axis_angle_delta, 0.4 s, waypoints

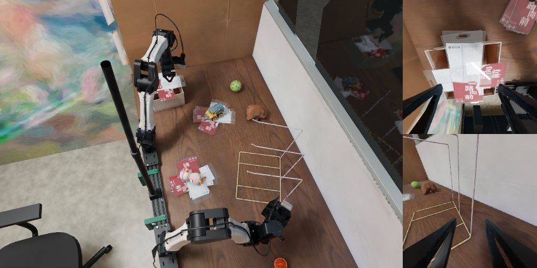R 514 -210 146, 77 61 -17, 62 -79 -2, 50. L 180 583 185, -1 -3 -100, -3 -100 3, 91. Camera 101 -458 1240, 13 51 -85, 97 -24 0

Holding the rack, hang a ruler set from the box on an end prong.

right position: 0.6 0.2 0.4; rotation: 0.57 -0.81 0.17 0.4; gripper: 5.0
left position: -0.3 0.0 -1.0; rotation: 0.65 0.21 -0.74 1.0
